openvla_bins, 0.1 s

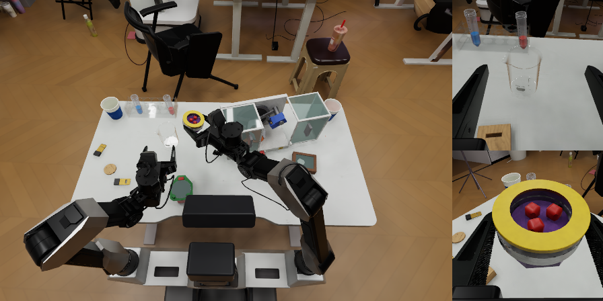R -106 -95 805, -75 -55 37, 66 -55 51, 72. L -224 -4 809, -4 -82 58, 100 -3 2, 85. Camera 896, 1 -51 -86

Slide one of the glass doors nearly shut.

118 132 147 123 127 132 150 128 127 128 128 129 128 234
